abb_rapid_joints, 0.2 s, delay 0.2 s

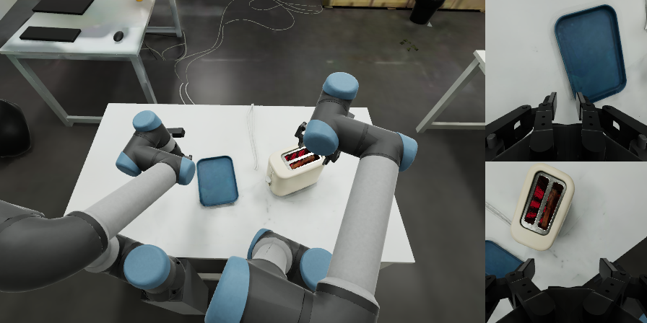R joints -204 -117 115 -89 -89 18, 330 -246 351, 2 0 -100, -67 -75 -1, 85. L joints -199 -101 134 -128 -101 -13, 375 210 168, 1 -21 -98, -12 -97 21, 27. Camera -160 -27 1065, 54 1 -84, 2 -100 0
T_ROB_R: MoveAbsJ [-204.1,-117.2,114.9,-88.5,-89.4,18.0], vmax, fine, tool0;
T_ROB_R: g_MoveTo 84.9;
T_ROB_L: MoveAbsJ [-199.1,-100.7,134.2,-128.1,-101.4,-12.8], vmax, fine, tool0;
T_ROB_L: g_MoveTo 27.1;

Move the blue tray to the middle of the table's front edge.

T_ROB_L: MoveAbsJ [-198.2,-86.3,141.2,-153.9,-105.7,-30.0], vmax, fine, tool0;
T_ROB_L: g_MoveTo 26.7;
